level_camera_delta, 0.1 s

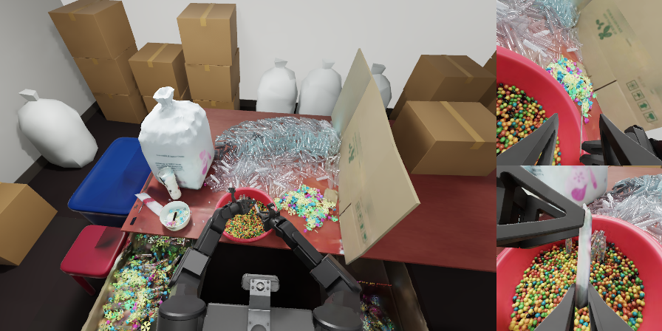R 58 1029 613, -63 37 69, 77 13 63, 12. L 14 993 658, 81 24 53, 50 -74 -44, 40. Camera 1206, 0 74 68, 100 0 0

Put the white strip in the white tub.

R499496500501501501488 L505495505501500500501
